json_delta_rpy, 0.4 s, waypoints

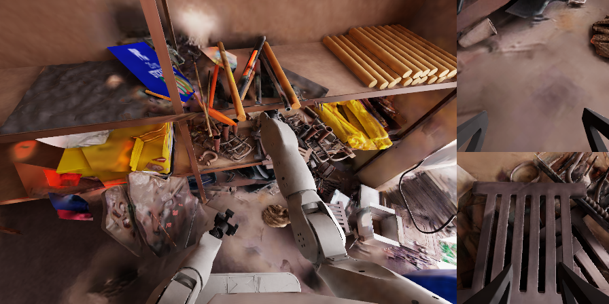R 791 -175 535, 55 -29 -78, -40 -92 6, 43. L 455 41 121, 63 -44 -64, -57 -82 1, 89. Base. Camera 159 63 1212, 57 -1 -82, -2 -100 1

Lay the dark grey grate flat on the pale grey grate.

{"right": {"position": {"x": 30.0, "y": -13.4, "z": -6.7}, "rotation": {"roll": -0.6, "pitch": 2.5, "yaw": -2.3}}, "left": {"position": {"x": -0.3, "y": 0.2, "z": -0.2}}}
